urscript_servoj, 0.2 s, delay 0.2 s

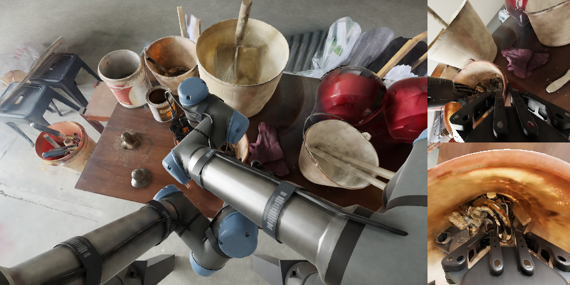R joints -41 -110 -102 -61 86 302, 483 23 100, 2 -9 -100, 96 29 -1, 31. L joints -134 -100 -134 8 114 17, 371 -92 168, 73 -15 -67, -58 -65 -48, 14. Camera 151 1 790, 43 -1 -90, 0 -100 0
servoj([-0.7098, -1.9249, -1.7808, -1.0610, 1.5057, 5.2645]) # right
rq_move(165) # right
servoj([-2.3378, -1.7536, -2.3418, 0.1340, 1.9825, 0.2951]) # left
rq_move(214) # left

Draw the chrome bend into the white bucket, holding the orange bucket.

servoj([-0.7908, -1.8812, -1.7816, -1.0199, 1.6744, 5.0956]) # right
rq_move(254) # right
rq_move(255) # left
